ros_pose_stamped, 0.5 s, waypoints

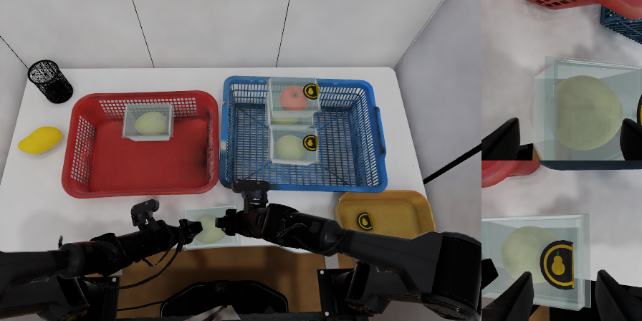R 151 -45 130, 26 31 -91, 4 -95 -31, 45. L 144 81 77, 35 -57 -74, 4 -78 62, 71. Camera -21 -21 902, 39 -4 -92, -3 -100 3
right_pose: {position: {x: 0.1515, y: -0.0446, z: 0.1297}, orientation: {x: -0.978, y: -0.001, z: -0.132, w: 0.159}}
right_gripper: {position: 0.0452}
left_pose: {position: {x: 0.1436, y: 0.0814, z: 0.0770}, orientation: {x: 0.930, y: 0.079, z: 0.161, w: 0.321}}
left_gripper: {position: 0.0714}

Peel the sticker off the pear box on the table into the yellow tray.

right_pose: {position: {x: 0.1555, y: -0.0415, z: 0.0974}, orientation: {x: -0.979, y: -0.010, z: -0.129, w: 0.159}}
right_gripper: {position: 0.0218}
left_pose: {position: {x: 0.1490, y: 0.0674, z: 0.0645}, orientation: {x: 0.921, y: 0.088, z: 0.158, w: 0.346}}
left_gripper: {position: 0.0610}
